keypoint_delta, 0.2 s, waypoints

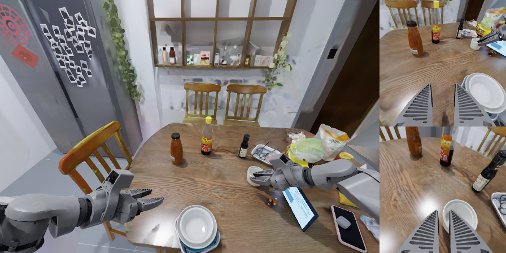R 309 601 482, -41 72 56, 72 -12 68, 25. L -129 515 329, 48 66 57, 81 -9 -58, 54. Base. Camera 671, 0 54 84, 100 0 0

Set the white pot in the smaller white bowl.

R502508501517495519481501485 L501500500502498499494499503 B499500500
